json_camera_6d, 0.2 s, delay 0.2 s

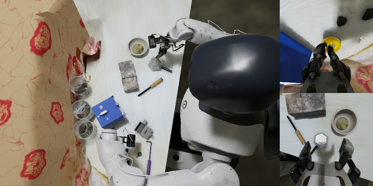R 94 -264 1181, -57 30 76, -15 -95 27, 100. L -147 294 1119, 1 28 96, -5 96 -28, 3. Camera 1206, 0 -27 -96
{"right": {"position": [0.094, -0.264, 1.181], "rotation": [-0.809, -0.036, -0.587, -0.151, -0.952, 0.266], "gripper": 0.100}, "left": {"position": [-0.147, 0.294, 1.119], "rotation": [0.999, 0.047, -0.020, -0.051, 0.957, -0.284], "gripper": 0.003}}

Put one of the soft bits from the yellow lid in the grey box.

{"right": {"position": [0.094, -0.264, 1.181], "rotation": [-0.809, -0.036, -0.587, -0.151, -0.952, 0.266], "gripper": 0.100}, "left": {"position": [-0.101, 0.261, 1.116], "rotation": [0.975, -0.213, 0.065, 0.223, 0.937, -0.270], "gripper": 0.000}}
